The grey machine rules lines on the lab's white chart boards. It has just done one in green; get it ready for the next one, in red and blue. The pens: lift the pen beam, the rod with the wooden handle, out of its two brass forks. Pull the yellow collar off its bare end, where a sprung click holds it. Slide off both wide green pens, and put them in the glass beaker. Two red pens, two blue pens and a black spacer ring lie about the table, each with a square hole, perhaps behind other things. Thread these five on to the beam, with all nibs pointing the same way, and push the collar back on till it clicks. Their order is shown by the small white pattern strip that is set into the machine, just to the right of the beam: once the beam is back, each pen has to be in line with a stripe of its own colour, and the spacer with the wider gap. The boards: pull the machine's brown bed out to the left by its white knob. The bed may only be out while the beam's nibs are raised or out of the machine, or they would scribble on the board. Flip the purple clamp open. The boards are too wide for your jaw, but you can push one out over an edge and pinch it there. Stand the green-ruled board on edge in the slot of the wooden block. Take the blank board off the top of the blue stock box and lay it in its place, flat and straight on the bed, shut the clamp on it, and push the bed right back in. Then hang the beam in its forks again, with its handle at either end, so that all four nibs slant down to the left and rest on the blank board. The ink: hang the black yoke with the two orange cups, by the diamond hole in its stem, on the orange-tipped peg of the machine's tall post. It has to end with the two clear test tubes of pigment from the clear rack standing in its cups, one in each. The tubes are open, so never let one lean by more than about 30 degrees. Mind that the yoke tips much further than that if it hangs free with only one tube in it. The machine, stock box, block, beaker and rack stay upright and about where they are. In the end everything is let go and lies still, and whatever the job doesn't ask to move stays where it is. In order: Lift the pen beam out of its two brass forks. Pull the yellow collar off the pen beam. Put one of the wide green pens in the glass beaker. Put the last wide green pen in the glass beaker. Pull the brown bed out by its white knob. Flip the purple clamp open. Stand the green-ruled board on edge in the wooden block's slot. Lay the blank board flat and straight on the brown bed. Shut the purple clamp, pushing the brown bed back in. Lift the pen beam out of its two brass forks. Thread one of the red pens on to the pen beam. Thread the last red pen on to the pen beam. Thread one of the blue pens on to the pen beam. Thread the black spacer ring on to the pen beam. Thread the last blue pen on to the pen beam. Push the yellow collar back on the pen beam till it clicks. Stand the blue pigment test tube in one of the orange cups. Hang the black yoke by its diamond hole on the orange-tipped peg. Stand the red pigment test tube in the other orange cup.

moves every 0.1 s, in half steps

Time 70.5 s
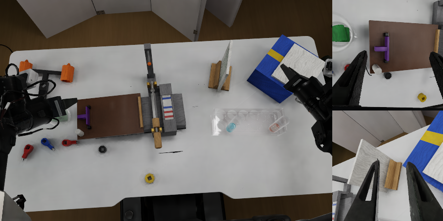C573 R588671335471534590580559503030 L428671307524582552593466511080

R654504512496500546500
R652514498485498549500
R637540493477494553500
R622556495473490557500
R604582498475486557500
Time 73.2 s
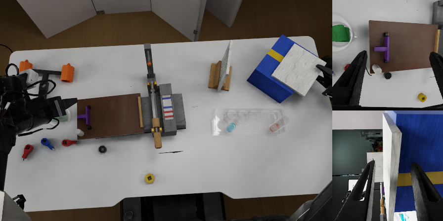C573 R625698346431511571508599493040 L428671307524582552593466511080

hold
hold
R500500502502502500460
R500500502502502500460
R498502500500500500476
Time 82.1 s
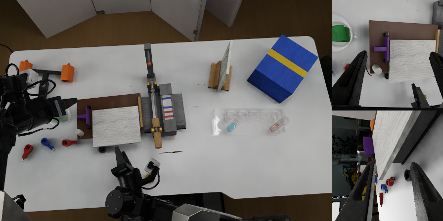C573 R462704279462529588532593483040 L428671307524582552593466511080

R484488497482444469500
R486486499484448471500
R484484499483450473500
R486486501487462479500
R492486506491474487500
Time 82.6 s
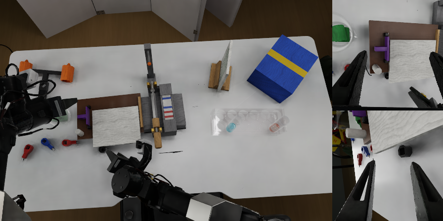C573 R457703277438552559559580491040 L428671307524582552593466511080

R496494504496488494500
R502496506
hold
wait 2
R501500514
R501500526
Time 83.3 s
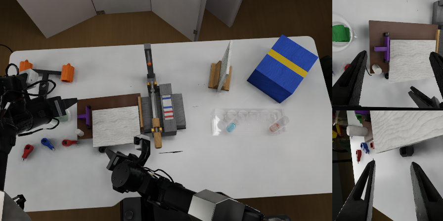C573 R457701279437553557560579492040 L428671307524582552593466511080

R500500536
R500502536
R498506534
R498504536
R498504538
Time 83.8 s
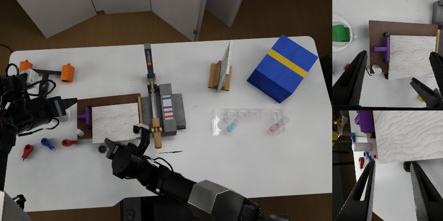C573 R456700287437553557560580493040 L428671307524582552593466511080

R500504538
R498506532
R498506528
R501508516
R504508508
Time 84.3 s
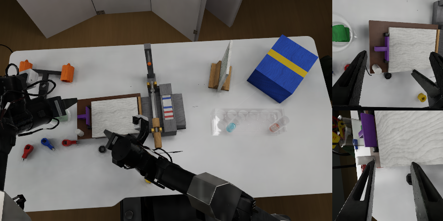C573 R455700293437552557559580493040 L428671307524582552593466511080

R502508502
R502508502
R502510502
R504510502
R502508502
R502506502
R502506502
R502506502
R502506502
R502506502
R502506500
R502504500
R502504500
R502504500
R502504500
R502504500
R500504500
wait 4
R500502506
R499504514
R499502512
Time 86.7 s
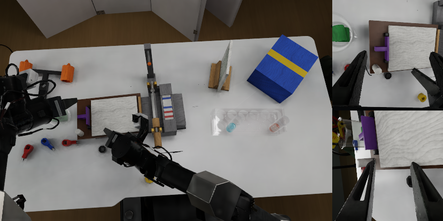C573 R455700294437552557559580493040 L428671307524582552593466511080

R502504506
hold
hold
R501494482 L504520504500500500470
R500486466 L510542509500500500470
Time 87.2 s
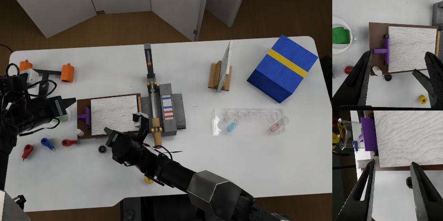C573 R456700294437553558560580492040 L428672308524581554593466510061

R502474458 L512576503498502500482
R500458458 L514596499
R503432480508502508500 L511584491
R508412500511508515500 L509564486
R521392515515514519500 L504530492
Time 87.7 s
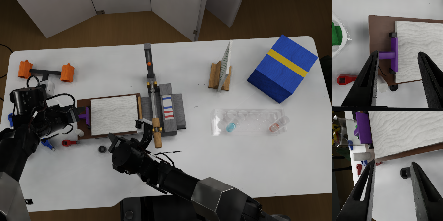C573 R460697290442555561563577490040 L431690308525581552593465509050

R533380524519518519500 L502510494
R550358533523524521500
R562344535525528525500
R568340534525528527500
R572342534527528527500
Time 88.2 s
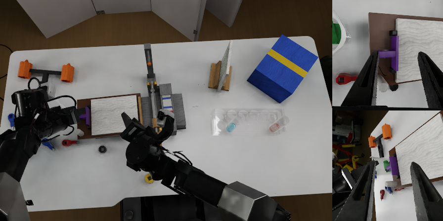C573 R475671300454537581551585490040 L431690307525581552593466509050

R574346532528528530500
R576350530528526532500
R581350526528526532500
R585350525528526532500
R589348517530526536500
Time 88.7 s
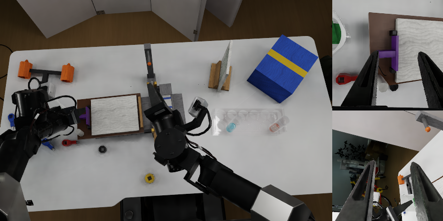C573 R494643309472511595533595499040 L431690307525581553593466509050

R593348513530526538500
R598352505530526538500
R600356503530526538500
R604358500532524540500
R608358498532524542500
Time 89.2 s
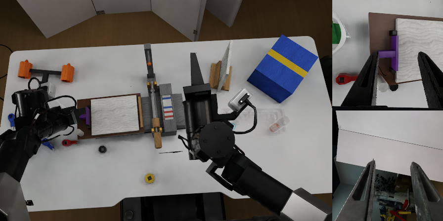C573 R516616314495486599510598514040 L431690307525581553593466509050

R614362494534522540500
R617366492536520540500
R613376488536518536500
R607384486536516532500
R583408480529512524500
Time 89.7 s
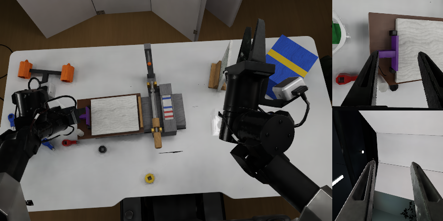C573 R540593317518465592491592537040 L431690307525581553593466509050

R563428477523508519500
R535450476515502513500
R519462477512498509500
R511468479510498507500
R513470477510498507500
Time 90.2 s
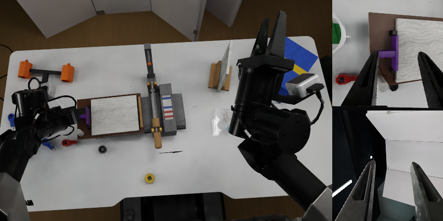C573 R544589317521461590489590542040 L431690307525581553593466509050

R513470477510498509500
R511470479508498508500
R509478482506498504500
R505486488
R502494494
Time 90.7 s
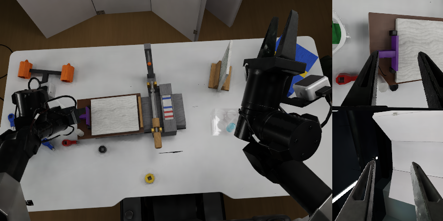C573 R547585314522458588486588545040 L431690307525581553593466509050

hold
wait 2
L502514500
L502530500
L504540498498500498500
L504542496
